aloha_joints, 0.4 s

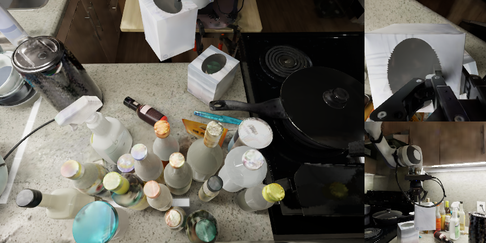R joints 6 -22 -11 -141 -8 123 -29, 437 -55 276, 4 -5 -100, -50 86 -7, 27. Camera 936 -54 592, -45 0 -90, 0 100 0
[0.099, -0.377, -0.191, -2.456, -0.138, 2.141, -0.512, 0.30]

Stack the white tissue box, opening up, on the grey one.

[0.239, -0.291, -0.092, -2.351, -0.106, 2.132, -0.584, 0.30]
